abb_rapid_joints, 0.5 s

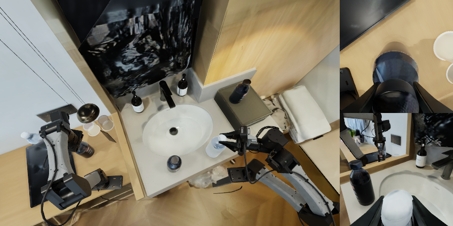R joints 34 25 37 -19 -40 -5, 116 -194 209, 28 96 -10, 96 -28 0, 31. L joints 24 69 64 -79 -8 -56, 175 505 59, 3 18 -98, 98 -17 0, 39. Camera -102 46 889, 46 -3 -89, -6 -100 0
T_ROB_R: MoveAbsJ [33.6,25.4,36.9,-19.4,-40.0,-5.2], vmax, fine, tool0;
T_ROB_R: g_MoveTo 30.8;
T_ROB_L: MoveAbsJ [24.1,69.5,64.2,-78.8,-8.5,-55.5], vmax, fine, tool0;
T_ROB_L: g_MoveTo 38.8;

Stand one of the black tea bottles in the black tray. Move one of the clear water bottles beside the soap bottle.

T_ROB_R: MoveAbsJ [33.6,24.8,37.3,-18.5,-40.0,-5.1], vmax, fine, tool0;
T_ROB_R: g_MoveTo 0.0;
T_ROB_L: MoveAbsJ [24.0,68.8,65.2,-78.5,-9.2,-55.6], vmax, fine, tool0;
T_ROB_L: g_MoveTo 0.0;
